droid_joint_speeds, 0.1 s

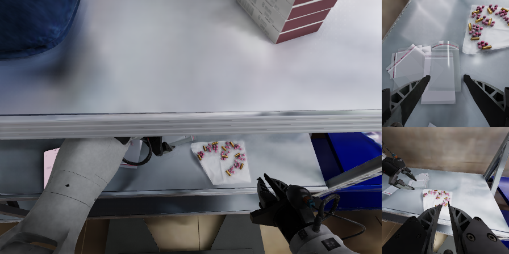R joints -152 -79 92 -131 4 14 5, 249 -185 144, 80 16 -58, 18 -98 -2, 19. L joints 78 -82 -73 -73 45 21 -63, 428 50 12, 21 -43 -88, -95 -30 -8, 77. Camera 116 7 668, 47 -4 -88, -3 -100 3

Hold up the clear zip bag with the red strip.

[0.00, 0.00, 0.00, 0.00, 0.00, 0.00, 0.00, 0.77, 0.00, 0.00, 0.00, 0.00, 0.00, -0.01, 0.01, 0.35]
